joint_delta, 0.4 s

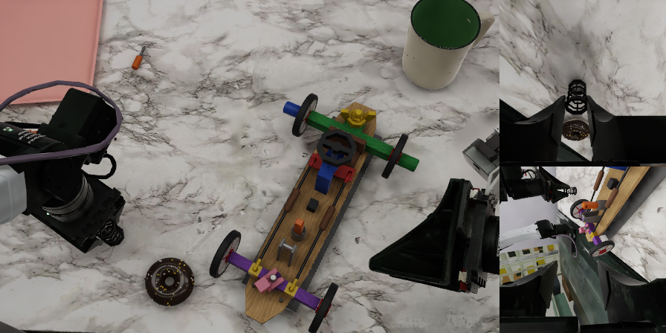R joints 14 39 23 -26 -52 40, 133 -124 160, 27 87 -42, 11 -46 -88, 61. L joints -21 78 41 -49 -17 -78, 200 251 45, 16 25 -96, 86 -51 1, 29. Camera 1 -1 697, 41 6 -91, 4 -100 -5

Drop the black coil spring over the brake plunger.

R500500500500500500501 L471469596375502497485
